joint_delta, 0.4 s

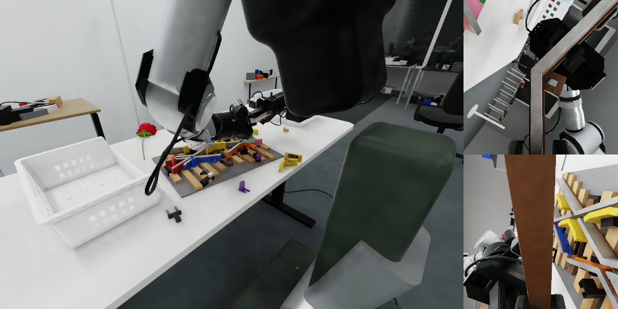R joints -23 -40 22 -52 -137 77 -142, 277 -183 150, 22 96 -20, 17 -24 -96, 15. L joints -31 24 -50 -71 134 46 94, 207 -99 168, -3 -99 -12, 50 -12 86, 23. Camera -295 509 447, 62 -62 -48, -70 -71 0

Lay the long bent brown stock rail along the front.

R500500500500500500500485 L496490496508496495500501
